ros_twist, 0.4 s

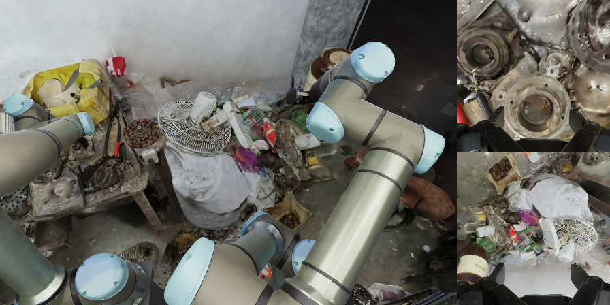R 398 -304 400, 48 12 -87, 0 99 13, 88. L 543 537 72, 22 -11 -97, 33 94 -3, 86. Camera -161 -45 1002, 56 -3 -83, -6 -100 0

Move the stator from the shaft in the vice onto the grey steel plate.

right_twist: {linear: {x: 0.113, y: 0.217, z: -0.098}, angular: {x: 0.73, y: -0.01, z: -0.02}}
right_gripper: {position: 0.088}
left_twist: {linear: {x: -0.075, y: 0.048, z: 0.213}, angular: {x: 0.02, y: 0.07, z: 0.21}}
left_gripper: {position: 0.088}
